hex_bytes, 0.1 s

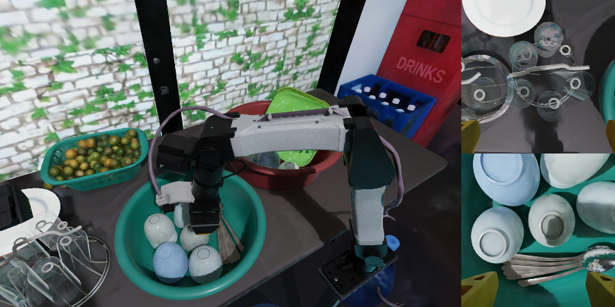R -74 505 339, -20 98 -2, -19 -2 98, 65. L -385 337 200, -23 89 40, 86 0 51, 94. Camera 651, 0 67 74, 100 0 0

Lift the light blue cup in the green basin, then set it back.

8777D88698277E47854F4800800800800800800000
